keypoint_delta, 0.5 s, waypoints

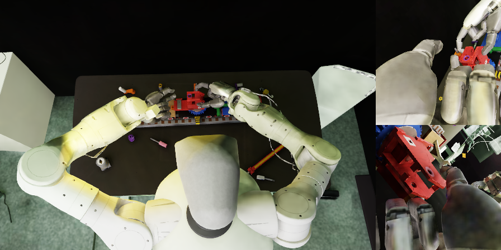R 32 1126 503, -81 58 -9, 12 1 -99, 47, tips -36 -68 202, -32 -122 202, -15 -76 99, 4 -80 92, 22 -87 79. L -70 999 465, 83 0 55, 9 99 -12, 26, tips -34 87 194, -32 120 193, -12 79 97, 5 80 91, 24 86 80. Camera 1301, -1 95 32, 100 1 0

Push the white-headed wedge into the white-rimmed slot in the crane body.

R512499501500500507502500492t499502500i499497501m500500500r500500500 L500500500500505499500496501t500500500i500500500m500500500
